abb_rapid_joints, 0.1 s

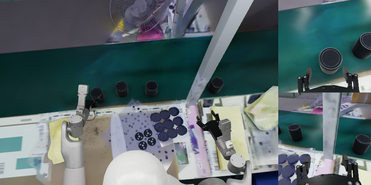R joints -43 13 31 -122 21 11 33, 360 -335 175, 93 25 -27, 26 -96 3, 71. L joints -6 13 4 -104 -8 57 -9, 534 227 116, 77 -14 -62, -18 -98 0, 71. Camera 33 -3 1293, 40 -2 -92, -9 -100 -2
T_ROB_R: MoveAbsJ [-42.6,13.5,31.0,-122.5,21.1,11.0,32.7], vmax, fine, tool0;
T_ROB_R: g_MoveTo 70.6;
T_ROB_L: MoveAbsJ [-5.8,13.0,3.6,-104.1,-8.4,56.6,-8.6], vmax, fine, tool0;
T_ROB_L: g_MoveTo 70.6;

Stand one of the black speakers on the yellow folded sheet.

T_ROB_L: MoveAbsJ [-7.5,13.3,4.6,-103.2,-8.4,59.8,-8.8], vmax, fine, tool0;
